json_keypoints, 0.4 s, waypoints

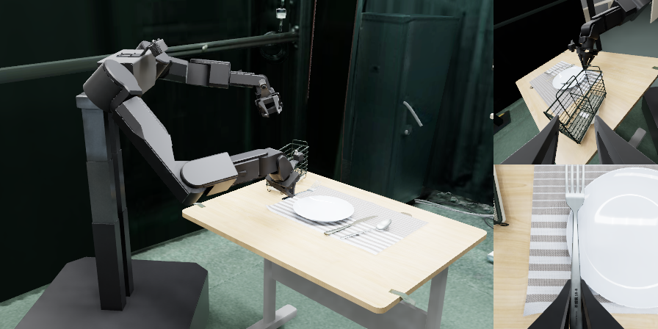R 529 -28 65, 32 40 -86, 77 -64 -1, 9. L 444 372 234, 25 -95 -21, -93 -18 -32, 36. Camera 560 -1767 802, -10 93 -34, 99 10 0
{"right": {"points": [490.2, -76.4, 167.7, 517.7, -18.5, 65.1, 540.2, -37.4, 64.7]}, "left": {"points": [413.8, 485.0, 259.5, 417.6, 366.7, 225.4, 469.8, 376.5, 243.2]}}

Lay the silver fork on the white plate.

{"right": {"points": [520.9, -111.7, 142.5, 548.9, -59.7, 37.6, 564.0, -72.8, 37.1]}, "left": {"points": [413.9, 484.8, 259.5, 417.0, 366.4, 225.2, 470.4, 376.4, 243.4]}}
